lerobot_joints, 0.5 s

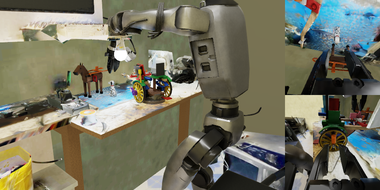R joints -37 -59 93 19 61 -63 32, 193 -80 69, 27 95 -14, 96 -27 -2, 21. L joints -100 36 -90 56 20 -51 -55, 386 107 119, 25 2 -97, -25 97 -4, 32. Camera -363 749 302, 64 -71 -29, -74 -67 0
{"right_j1.pos": -36.9, "right_j2.pos": -58.9, "right_j3.pos": 93.1, "right_j4.pos": 19.1, "right_j5.pos": 60.9, "right_j6.pos": -63.3, "right_j7.pos": 31.5, "right_grip.pos": 25, "left_j1.pos": -99.7, "left_j2.pos": 35.7, "left_j3.pos": -89.8, "left_j4.pos": 55.7, "left_j5.pos": 20.3, "left_j6.pos": -51.4, "left_j7.pos": -55.2, "left_grip.pos": 40}

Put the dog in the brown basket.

{"right_j1.pos": -36.9, "right_j2.pos": -58.9, "right_j3.pos": 93.1, "right_j4.pos": 19.1, "right_j5.pos": 60.9, "right_j6.pos": -63.3, "right_j7.pos": 31.5, "right_grip.pos": 26, "left_j1.pos": -99.7, "left_j2.pos": 31.2, "left_j3.pos": -91.7, "left_j4.pos": 64.4, "left_j5.pos": 23.8, "left_j6.pos": -56.5, "left_j7.pos": -51.2, "left_grip.pos": 39}
